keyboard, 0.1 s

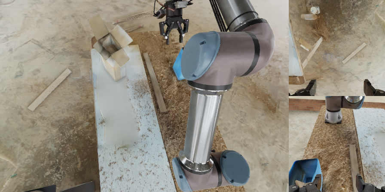R 196 528 565, 17 78 -61, -97 1 -25, 66. L -500 340 205, -9 88 47, -98 1 -21, 87. Camera 773, 8 89 44, 100 -9 0

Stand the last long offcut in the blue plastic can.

R> a13 f25 s2 x1
